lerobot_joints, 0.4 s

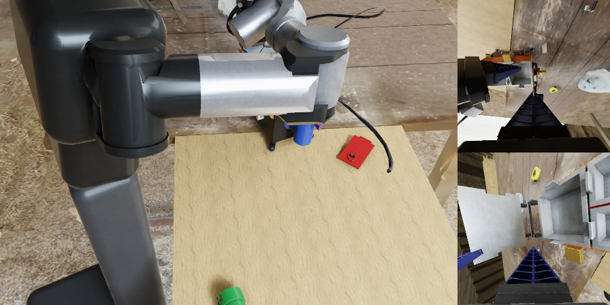R joints -89 -39 78 -104 -58 32 26, 402 171 261, 35 72 -60, -13 -60 -79, 0. L joints -95 78 -62 -106 97 89 -140, 418 217 348, 19 -2 -98, 8 100 0, 2. Camera -108 -718 895, 32 61 -73, 89 -46 0
{"right_j1.pos": -89.4, "right_j2.pos": -39.4, "right_j3.pos": 78.2, "right_j4.pos": -103.5, "right_j5.pos": -58.5, "right_j6.pos": 31.9, "right_j7.pos": 26.4, "right_grip.pos": 0, "left_j1.pos": -95.0, "left_j2.pos": 78.3, "left_j3.pos": -62.3, "left_j4.pos": -106.1, "left_j5.pos": 97.0, "left_j6.pos": 88.5, "left_j7.pos": -140.2, "left_grip.pos": 2}

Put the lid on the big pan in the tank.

{"right_j1.pos": -89.4, "right_j2.pos": -39.4, "right_j3.pos": 78.2, "right_j4.pos": -103.5, "right_j5.pos": -58.5, "right_j6.pos": 31.9, "right_j7.pos": 26.4, "right_grip.pos": 0, "left_j1.pos": -94.7, "left_j2.pos": 76.9, "left_j3.pos": -63.1, "left_j4.pos": -105.2, "left_j5.pos": 95.9, "left_j6.pos": 88.3, "left_j7.pos": -141.3, "left_grip.pos": 0}
